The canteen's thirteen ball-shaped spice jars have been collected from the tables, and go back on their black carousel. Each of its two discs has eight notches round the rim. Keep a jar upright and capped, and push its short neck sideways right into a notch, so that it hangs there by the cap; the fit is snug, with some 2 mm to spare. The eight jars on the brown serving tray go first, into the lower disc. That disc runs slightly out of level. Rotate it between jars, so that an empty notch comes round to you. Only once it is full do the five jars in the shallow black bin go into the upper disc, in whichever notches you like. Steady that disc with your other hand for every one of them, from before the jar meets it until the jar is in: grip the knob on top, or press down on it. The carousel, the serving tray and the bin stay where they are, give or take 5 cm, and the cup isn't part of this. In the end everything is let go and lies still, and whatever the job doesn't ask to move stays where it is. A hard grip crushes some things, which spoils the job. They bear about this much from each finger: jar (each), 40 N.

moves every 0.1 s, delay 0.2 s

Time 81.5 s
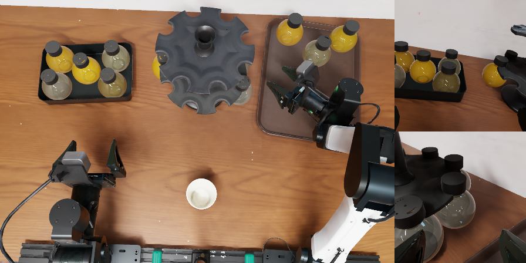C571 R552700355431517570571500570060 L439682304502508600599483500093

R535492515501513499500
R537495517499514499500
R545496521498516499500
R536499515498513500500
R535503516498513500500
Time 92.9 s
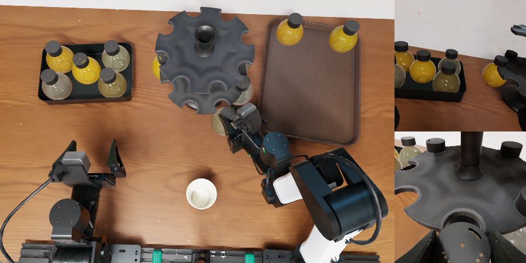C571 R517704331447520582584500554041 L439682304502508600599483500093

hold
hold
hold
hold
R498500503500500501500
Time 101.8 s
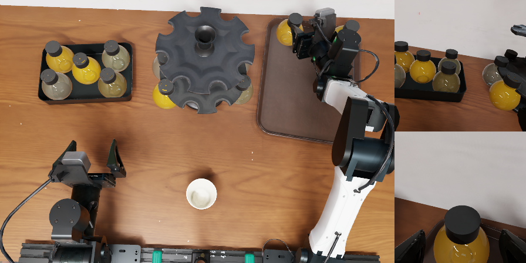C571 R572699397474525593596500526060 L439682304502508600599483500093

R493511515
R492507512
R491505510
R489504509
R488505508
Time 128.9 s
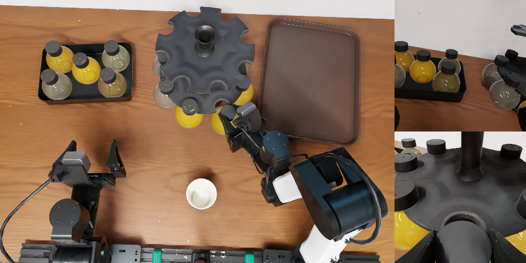C571 R517704332446520582584500555041 L439682304502508600599483500093

R500494500
R500494500
R500495499
R500497499
R500498499
hold
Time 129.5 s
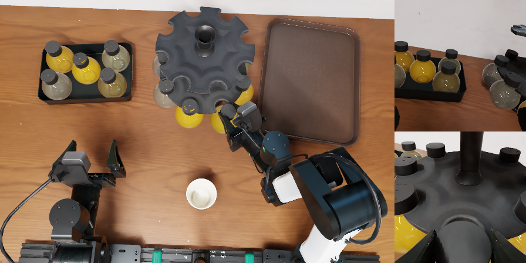C571 R517703332446518582584500554041 L439682304502508600599483500093

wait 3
R498500502
R496500505
R495500508
R494500511
R494502511500500500500
R494501512
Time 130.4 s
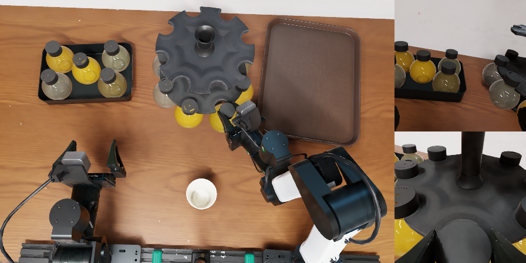C571 R516702332446517583584500555041 L439682304502508600599483500093

R496500510
R495499511
R495500511502500501500
R495499510
R496499507
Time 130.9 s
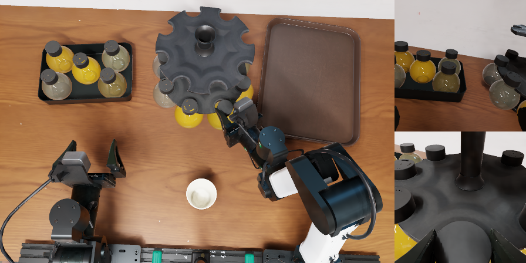C571 R515703335446518583584500554041 L439682304502508600599483500093

R498499505
R498499505
R498499505
R498499505
R499499503
R499500502
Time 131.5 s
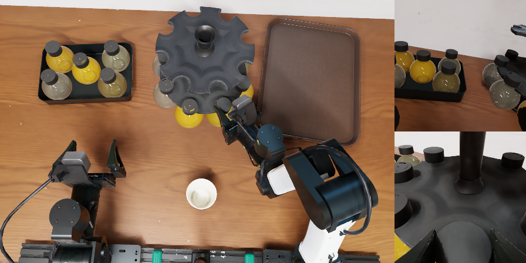C571 R514703337446516583584500554041 L439682304502508600599483500093

hold
hold
hold
hold
R500499500500500500532 L500502505499500500480
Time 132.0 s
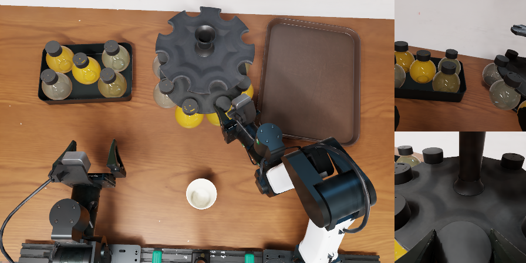C571 R514703338446516583584500554041 L439682304502508600599483500093

R500499500500500500532 L499504509498500501480
R500501499499500499517 L499513515494500501490
R501502498 L499527519487500502500
R506498491497499498500 L498534524484499503500
R510495484496497497500 L497535529484499504500
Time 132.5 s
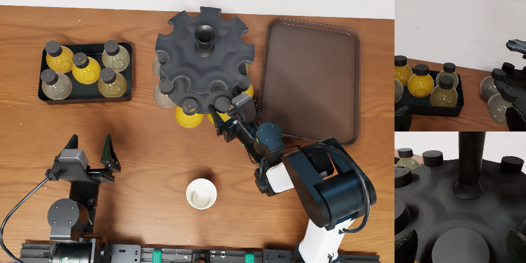C571 R514703338446515583584499554072 L439677306502501600599483499073

R518482478496496496500 L497535529484499504500
R524475474495494494500 L496531527485499504500
R524473476496493494500 L496521524489499504500
R521466483498492494500 L496516525491499504500
R519467488497491494500 L496517525490499504500
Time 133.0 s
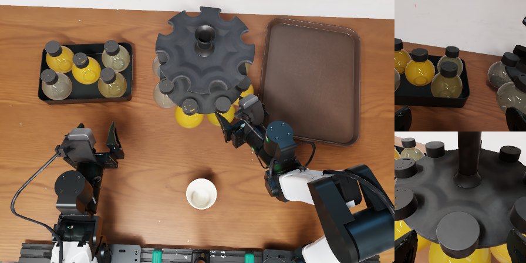C571 R519698332445526580583502556073 L439686316502514599599486500073

R518459495499490494500 L495519526490499504500
R510460501504491496500 L496515519492499504500
R506459505504491496500 L495516519492498504500
R505463507500490494500 L495516522492498504500
R508454512500491493500 L494519526491498504500
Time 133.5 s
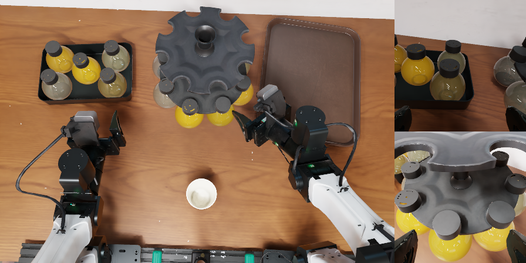C571 R527687329442537573579502561073 L439689324501521598599489501073

R505459510504492496500 L496517519493499503500
R500462514504492495500 L496518519492499503500
R497469516499491494500 L495520521491499504500
R496464524499491493500 L495521526491499504500
R498475518501493495500 L495522518491499504500
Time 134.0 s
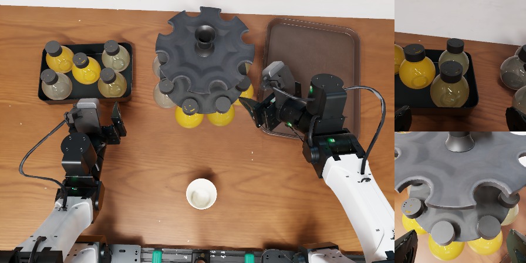C571 R529673333440546565574502567073 L439690331500526597600491502073

R490484520500493494500 L495524518491499504500
R482491522497492493500 L495524521490499504500
R477491527496492492500 L494527524489499504500
R481494518499493493500 L495524518491499503500
R483497515500495494500 L495524515491499503500
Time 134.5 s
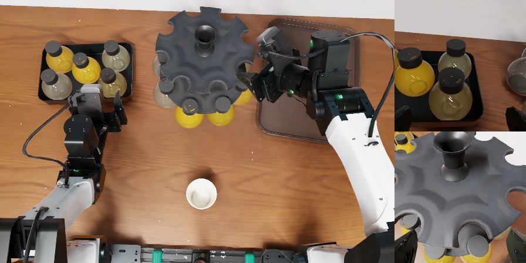C571 R525664343438554557568501573073 L438692339500531595600494502073

R485501513499496494500 L494525513491499503500
R484504513499496494500 L494525513491499503500
R486506511499497494500 L494525512492499503500
R490505509499497495500 L494525510492498502500
R492504508499498496500 L494525509492498502500
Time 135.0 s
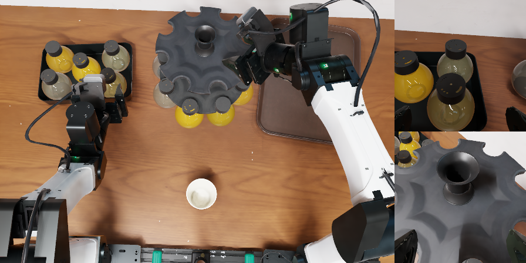C571 R518661350438559551563499577073 L438694344500534594600496502073

R493504507499498496500 L494524508492498502500
R492505506499498496500 L495524507492499502500
R492505505499497496500 L495524507492499502500
R492505505499497496500 L495525508492499502500
R495505504500498497500 L495525506493499502500
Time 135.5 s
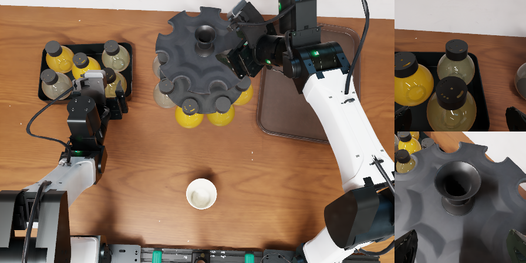C571 R514661353439562549562499578073 L438694347499536593600496502073

R497505502 L495524504493499502500
R499505501 L495523503493499502500
R499505501 L495523503494499502500
R499505501 L495523503494499502500
R499505500 L495523503493499502500
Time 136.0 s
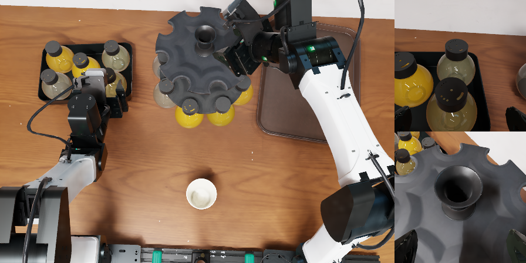C571 R513661354439563548561498579073 L438695348499536593600497502073

R499503500 L495518502495499501500
L497511502497499501500
L498507501
L499503501
hold
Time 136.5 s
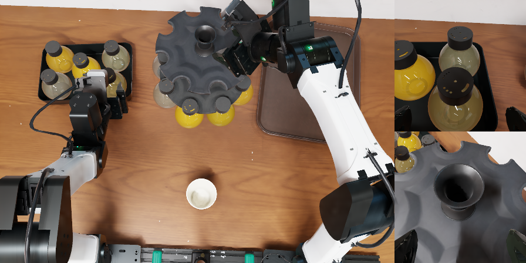C571 R513662354440564548560497580073 L437700348498541591600499503073

hold
hold
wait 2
R494505503 L500503506500500500482
R488510507 L499506512500500500482
R482514511 L498508517500500500491
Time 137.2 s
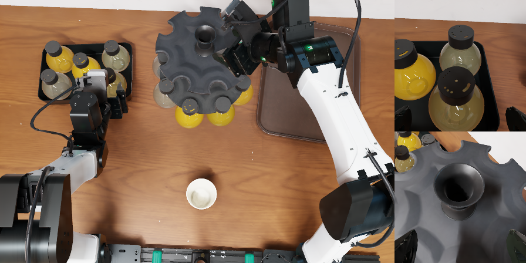C571 R513663354440564548560497580073 L437700348497541591600499503073

R482514513 L498506517
R485511513499502500500 L498503515
R488507511 L499502513
R492503509 L499501509
R494503507 L499501509
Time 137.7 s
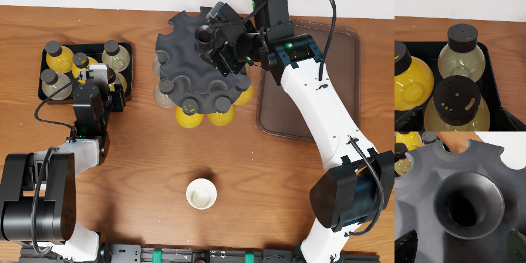C571 R507668357440565546558497581073 L436704354497543590600499504056

R495501508 L499501508
R495502507 L500501509
R494502507 L500501509
R494502506 L500502509
R495502506 L501501508
